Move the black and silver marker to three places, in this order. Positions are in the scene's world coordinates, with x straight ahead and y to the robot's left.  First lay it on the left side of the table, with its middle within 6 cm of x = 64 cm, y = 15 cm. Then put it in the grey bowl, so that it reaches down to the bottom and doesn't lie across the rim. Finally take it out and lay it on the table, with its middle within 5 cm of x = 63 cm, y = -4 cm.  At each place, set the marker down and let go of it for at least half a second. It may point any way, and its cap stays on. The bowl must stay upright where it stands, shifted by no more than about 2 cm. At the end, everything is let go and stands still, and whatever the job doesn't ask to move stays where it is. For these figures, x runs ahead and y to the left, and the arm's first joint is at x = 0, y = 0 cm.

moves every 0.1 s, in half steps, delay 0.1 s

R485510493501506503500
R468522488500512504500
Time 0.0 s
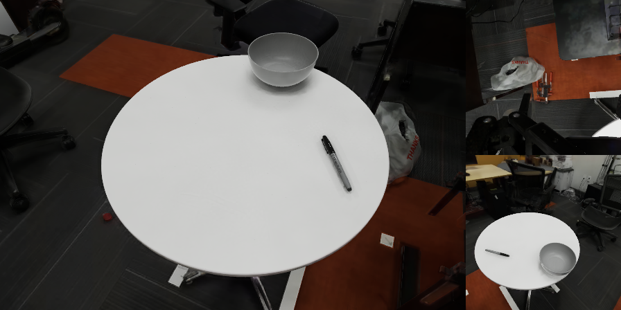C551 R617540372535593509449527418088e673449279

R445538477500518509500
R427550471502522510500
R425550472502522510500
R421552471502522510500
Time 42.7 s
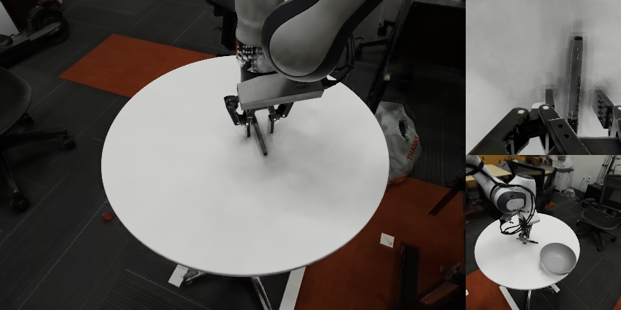C551 R509622362501600497402501482046e589480325

hold
hold
hold
hold
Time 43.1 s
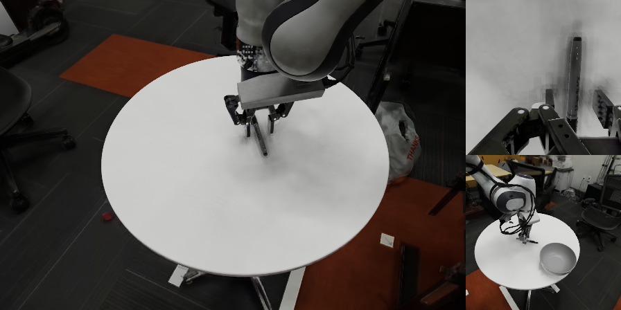C551 R509622362500600497402500482046e589480325

R498486499
R498472499
R500444500
R503420499
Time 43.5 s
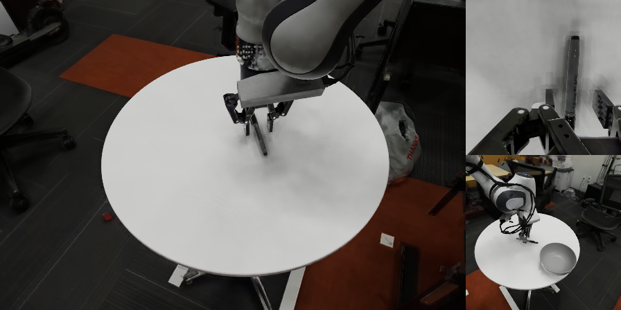C551 R508620363499600498402499482046e590479324

R508398497
R511386494
R514392493498500495500
R515404491498500495500
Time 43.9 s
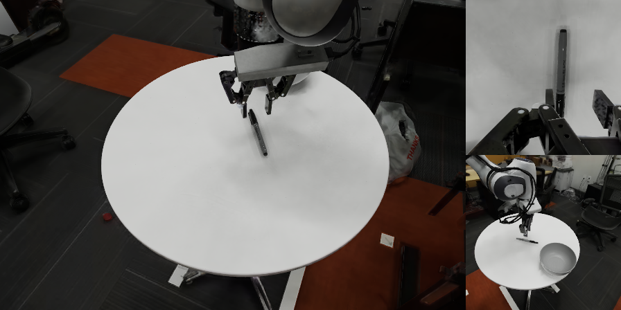C551 R507606363498600498402498482046e594472322

R515430491498500495500
R514452493498500495500
R512476492498500495500
R510490493498500495500
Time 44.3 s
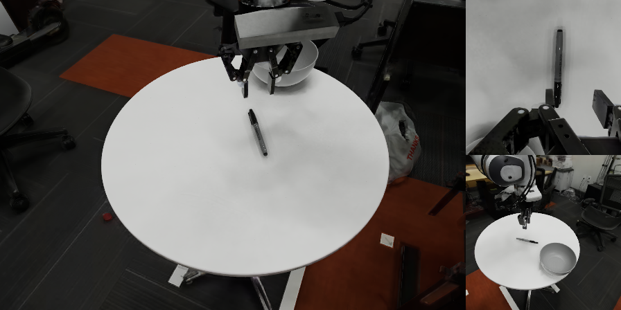C551 R507595363498600498402498482046e599467320

R509498495498500495500
R508500497498500495500
R506500496
R505500498
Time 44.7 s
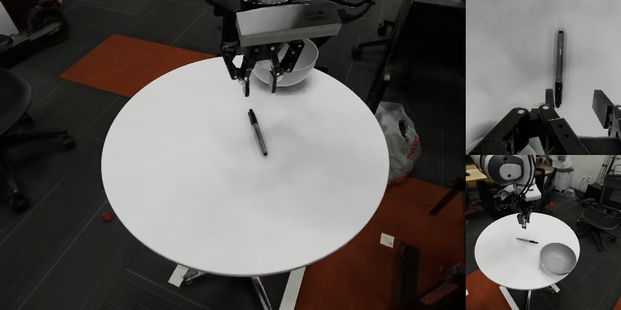C551 R508594363499600498402498482046e600466319

hold
hold
R497496501
R495496502
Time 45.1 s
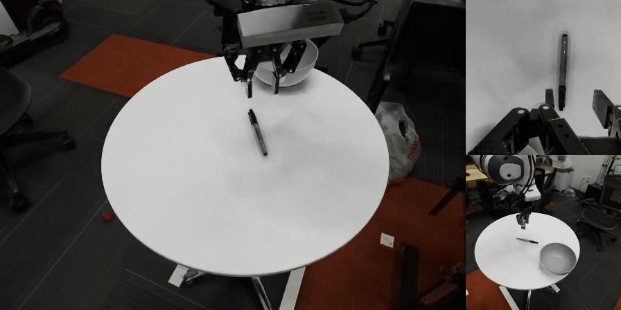C551 R509595362500600497402500482046e600466319

R495498502
R495500502
hold
R497504501
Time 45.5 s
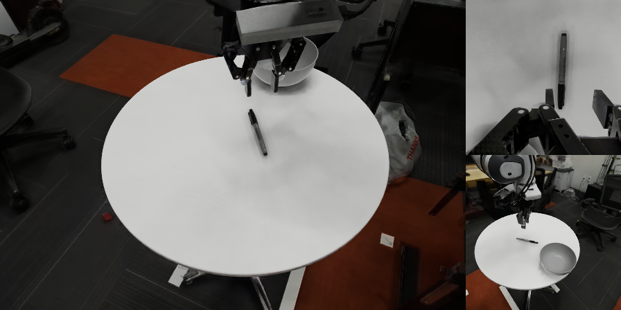C551 R509594362500600497402500482046e600466319

R497504501
R499504502
R499504502
R499504502
R499504502
R499504502
R499504502
R499504502
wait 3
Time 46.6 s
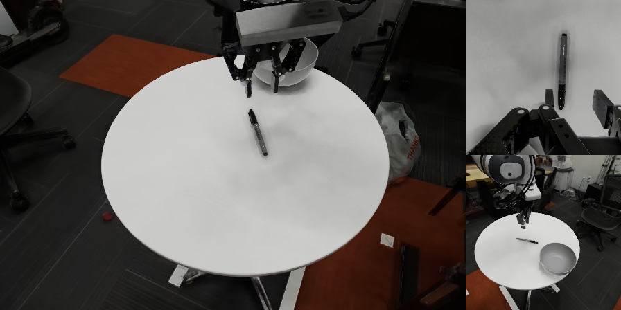C551 R509594362501600497402500482046e600466319

hold
hold
hold
hold
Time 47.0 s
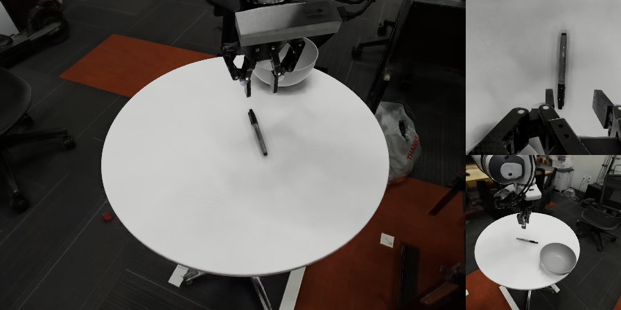C551 R508594362501600497402500482046e599466319

hold
hold
hold
hold
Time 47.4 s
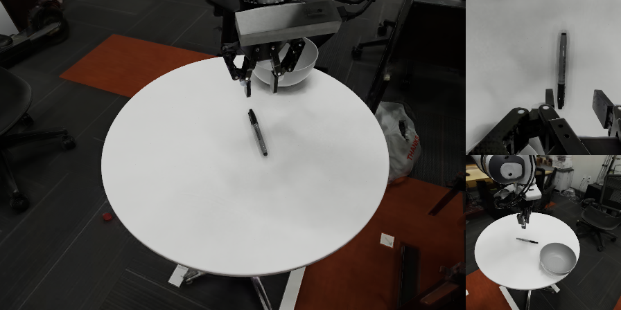C551 R508594362501600497402500482046e599466319

hold
hold
hold
hold
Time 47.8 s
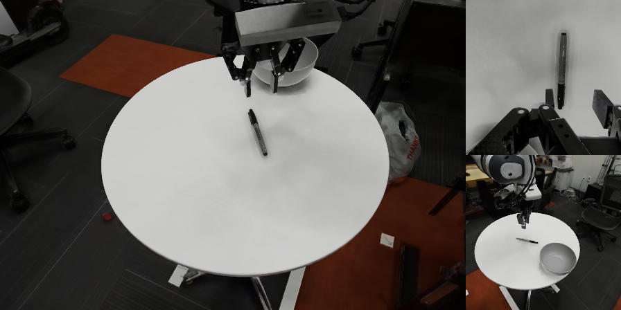C551 R508594362501600497402500482046e599466319

done
